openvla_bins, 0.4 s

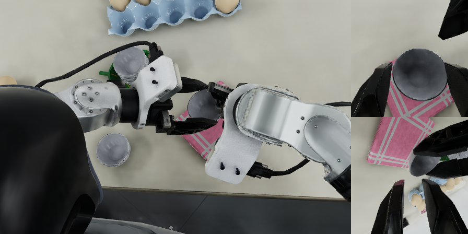R 76 -15 681, -16 -7 99, -92 -34 -17, 19. L 44 -17 719, 94 -3 34, 19 87 -45, 56. Camera 727, -24 -38 -89

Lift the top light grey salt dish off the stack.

128 128 128 128 128 128 61 128 128 128 128 128 128 141
